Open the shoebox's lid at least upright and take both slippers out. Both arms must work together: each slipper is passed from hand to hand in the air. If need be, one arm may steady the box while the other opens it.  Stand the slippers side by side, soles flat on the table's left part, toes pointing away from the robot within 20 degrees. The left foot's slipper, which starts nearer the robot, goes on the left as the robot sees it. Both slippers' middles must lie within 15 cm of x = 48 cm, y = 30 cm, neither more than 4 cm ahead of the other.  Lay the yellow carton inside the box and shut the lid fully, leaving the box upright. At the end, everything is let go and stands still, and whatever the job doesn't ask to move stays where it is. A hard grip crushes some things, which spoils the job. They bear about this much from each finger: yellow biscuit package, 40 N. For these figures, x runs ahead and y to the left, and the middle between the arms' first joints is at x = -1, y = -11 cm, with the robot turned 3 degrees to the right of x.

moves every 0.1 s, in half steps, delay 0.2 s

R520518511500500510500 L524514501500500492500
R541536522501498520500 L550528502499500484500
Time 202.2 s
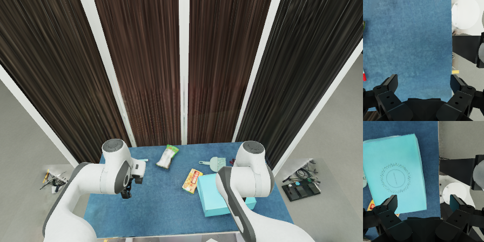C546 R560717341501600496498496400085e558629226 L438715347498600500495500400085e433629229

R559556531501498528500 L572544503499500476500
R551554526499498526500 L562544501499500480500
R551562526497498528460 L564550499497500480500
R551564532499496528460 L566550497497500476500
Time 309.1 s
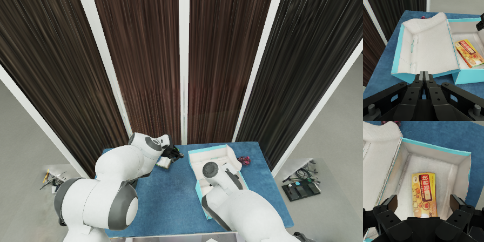C546 R557749362536591520548500412085e548622258 L497738404572568515520500402001e441629299

R500498504 L500502496
L500502496
hold
hold
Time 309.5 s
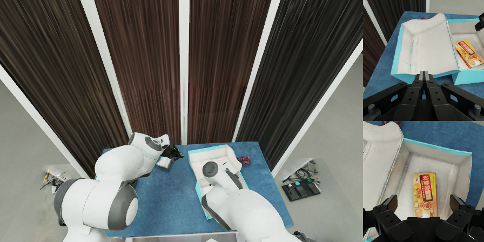C546 R556749363536591520548500413085e548622259 L498738404572567514519500402001e441629299

R513500523498506510500 L504532496
R526500543495512522500 L510560496500500498499
R532500555493514528500 L516578499
R537502570493514532500 L522596507
R535504576492514534500 L525606515
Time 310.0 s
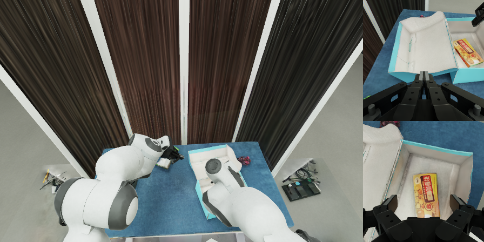C546 R559748365532593518545502411085e550622261 L497741403572568513519498402001e441630300

R527506569493512530500 L525598521506498500499
R529506571493512532500 L527600527508498500499
R529504571492514534500 L529600531508498500499
R525502567493512530500 L529592533508498500499
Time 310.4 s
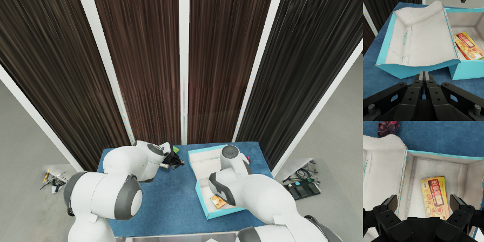C546 R565748375518598513536506407085e555622270 L499753400573567511518496402001e442633307

R531500573493514532460 L523570533508498500499
R534500582492514534460 L519546531508498500499
R529500569493512530460 L515524531510496500499
R535500576493512532460 L513514529510496502499
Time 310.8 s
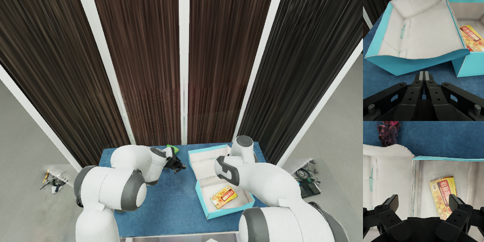C546 R570748384502600509527508404077e560623280 L501764401574567510517496402001e444638314

R534500580492514536460 L511510527510496502499
R527498569495510530460 L511512523508496502499
R533496578495512532460 L511514517506498500499
R534496584494514534465 L508514510
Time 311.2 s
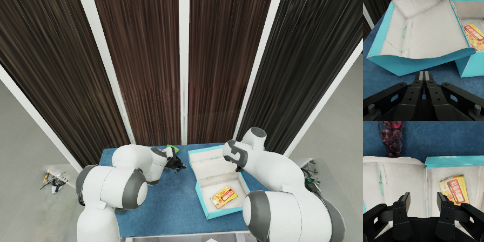C546 R575748394487599506517508402039e565626289 L501765403574567512518498402001e444639315

R527494573495512530475 L504510506
R532494580497512532484 L500506504
R534494584494514536493
R529494573497512532500 L500496500
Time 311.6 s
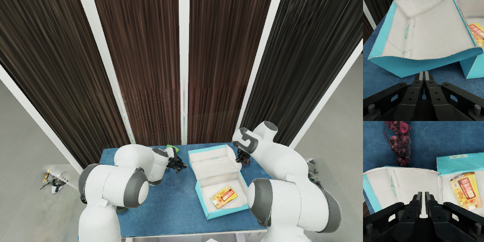C546 R581748403473596505508507401004e571631298 L503767404573566514519500402001e445641317

R534494582496512534500 L500496500
R536494588496514536500 L500496498
R529494575497512532499 L498496498
R530510579497512532499 L498496496
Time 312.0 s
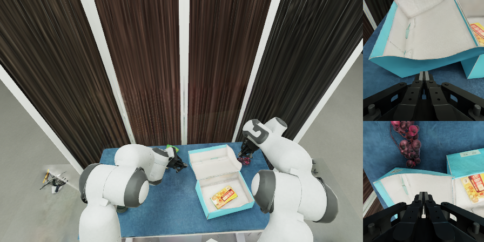C546 R586748412458591504499504400001e578638307 L503767405573566514519500402001e445641317

R528526581496514534499 L498496496
R521526571497512530499 L498496496
R509548556497510522499 L498496496
R500558542497508516499 L498496496
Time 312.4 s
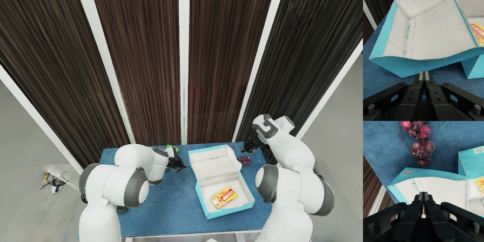C546 R591750421446584506492501400001e585647315 L503767405573566514519500402001e445641317

R489558532500506510499 L498496496
R487536523500504508499 L498496496
R487528521 L498498496
R491520522 L498498496
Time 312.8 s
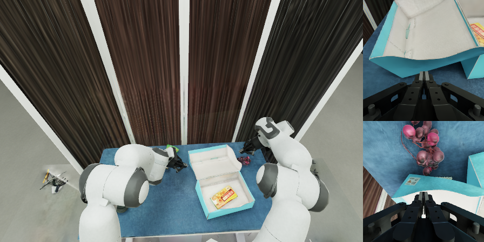C546 R592760425440580505489498401001e590657321 L503767405574566514519500402001e445641317

R491520522506502500499 L498500496
R491520520506502500499 L498500496
R491518520506502500499 L498500496
R491514520506502500499
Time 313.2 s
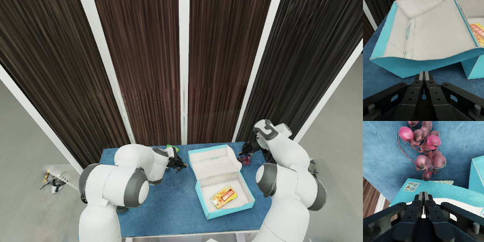C546 R591765425439579504488496401001e591660323 L503767405574566514519500402001e445641317

R491512520508502500499
R491510520508502500499
R491510518506500500499
R491506516506500498499
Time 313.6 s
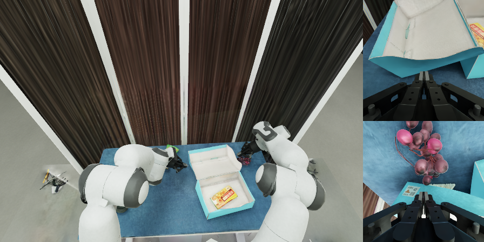C546 R590768425438579505488496401001e591661324 L503767405573566514519500402001e445641317

R493502518506500498499
R493496518506502498499
R495494518506502498499
R495494518506502498499
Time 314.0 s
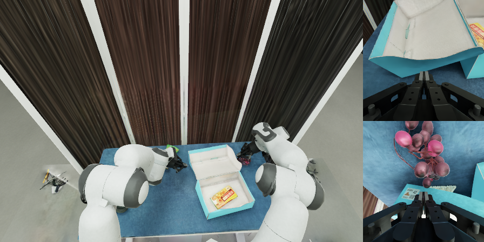C546 R590771425438578505488496401001e592662324 L502767405573566514519500402001e445641317

R495494518506502498499
R493494514
R496494508
R498496504
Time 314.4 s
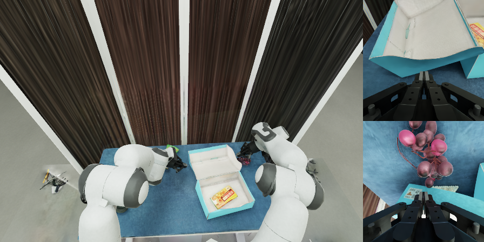C546 R590771426439579506487498401001e591662324 L502767405573566514519500402001e445641317

hold
R502496498
R502496498
R502498498
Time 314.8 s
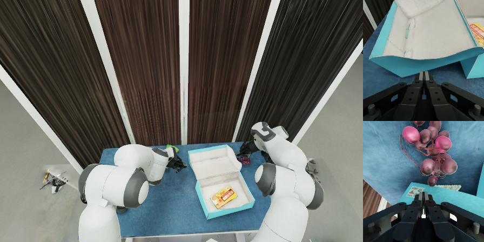C546 R589770427439579507487499401001e591662324 L502767405573566514519500402001e445641317

R502498498
R502498498
R502498498
R502498498
R502498496
R496516492 L516524507
R493534488500498500499 L531550513500500502499
R489534487 L537548516
R484530489 L537544522
R480522493 L531532525
R476514495 L527522529504496502499
R474510495 L525516529504494502499
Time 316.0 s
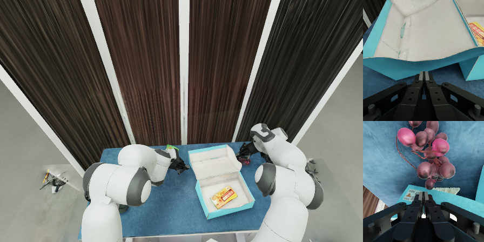C546 R589773426439579507488499401001e591662324 L506770403574566512517498402001e446643319

R472508495 L525514527504494502499
R478506493 L521514525504494502499
R484504493 L515516523502494502499
R488502493 L511518521502494502499
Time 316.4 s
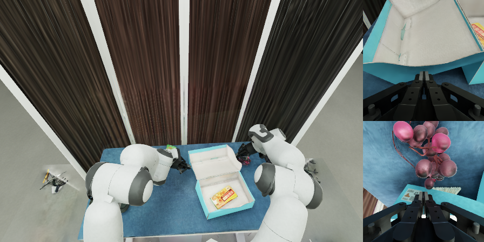C546 R586774426439579507488499401001e591662325 L509771405574566512517499401001e447644320

R490502494 L509518520502494502499
R490490496 L507506522502496504499
R490480498 L507496524502496504499
R488452499 L507466522
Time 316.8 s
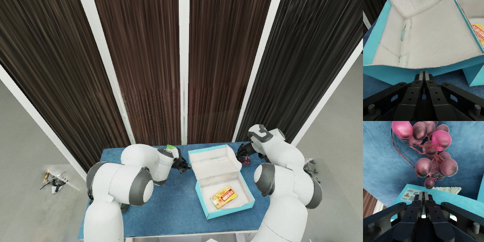C546 R586774426439579507488499401001e590662325 L510771405574566512517498401001e448644320

R488426501500498502499 L505442518
R488398491498496504499 L506412506502502502499
R489380477496494506499 L506388494502506502499
R492374458494492508499 L509378472502508502499
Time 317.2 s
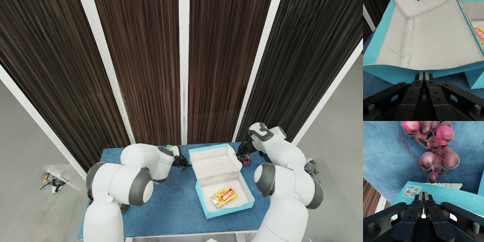C546 R586769428439579509488502401001e590660323 L510767408573567513519499402001e448643319

R493376440494490508499 L512376450500510500499
R496390418492490508499 L517386425500512500499
R498402404492490508499 L520396407498512500499
R501420392492490506499 L521414397498512502499
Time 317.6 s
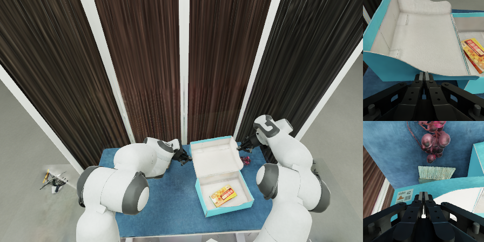C546 R587753426438578508491504400001e589653319 L510753408573567513518500402001e446637312

R501436388494488506499 L523428391498512502499
R498454400494490506499 L520446403498510502499
R499468396494490506499 L521458399498510502499
R501476392494490506499 L523466395498510502499
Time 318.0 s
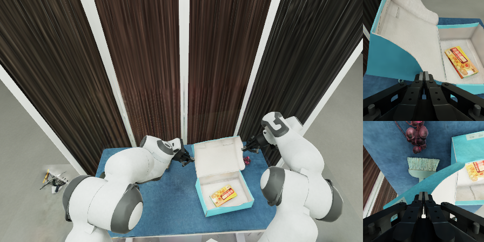C546 R590739414436577505495503400001e587643309 L513738397574567511514501401001e445629298

R498482400494490506499 L520474403498510500499
R501490394494490506499 L523482397498510500499
R503498390494490506499 L525490393498510500499
R502502400494492506499 L524494403498508498499
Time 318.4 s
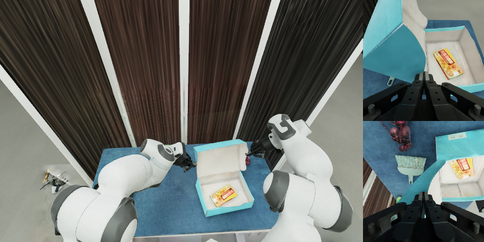C546 R592735403435576503498502400001e585638303 L515734386574567508510501401001e443625289

R505512396494492504499 L524504401500508498499
R505518394496490504499 L526514401500508498499
R502520404496490504499 L522516413502508498499
R502530404496490504499 L522528417504508498499
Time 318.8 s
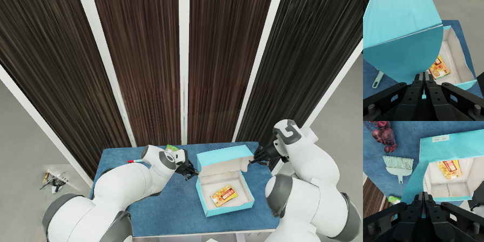C546 R595736391434575501501502400001e584634297 L518735373574568504507498400001e443623281

R502538402494490504499 L522536421506508498499
R502536414494490502499 L519536433508508500499
R502548416494488502499 L519546437508508500499
R502558420494488502499 L519556441508508500499
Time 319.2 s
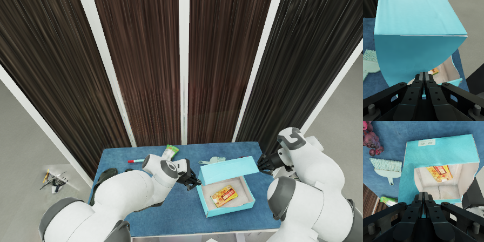C546 R597740380432573500503502400001e584632294 L521740362574567501504496400001e443623278

R499556430494488500499 L516552451508506500499
R499570434494488500499 L516566461506508500499
R501580442494488502499 L515576469506508500499
R498576450494488502499 L515574477506508500499
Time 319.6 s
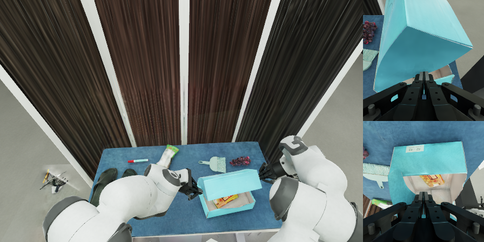C546 R599747371431572498506502400001e585632293 L522747353574567499502497400001e444623279

R498578460494488504499 L515574485506508500499
R497574470494488504499 L514568493506506502499
R497566476494490502499 L514560501506506500499
R499556482494490502499 L516548505506506500499
